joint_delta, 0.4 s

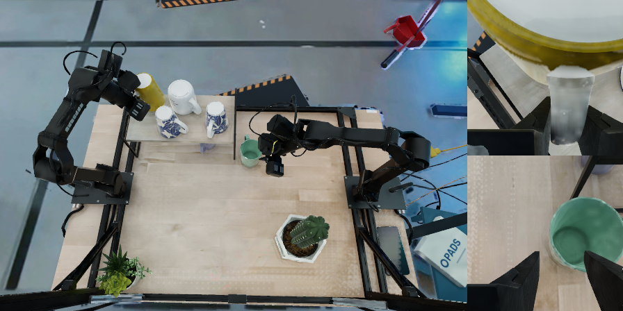R joints -18 89 63 -29 -6 -15, 108 -80 144, 8 56 -83, 100 -4 7, 34. L joints 75 73 73 -70 9 20, 253 366 220, 30 -22 -93, -60 -80 0, 14. Camera -288 16 1037, 40 0 -92, 2 -100 0

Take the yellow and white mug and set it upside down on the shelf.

R500500499501500500501 L501499491505499501486
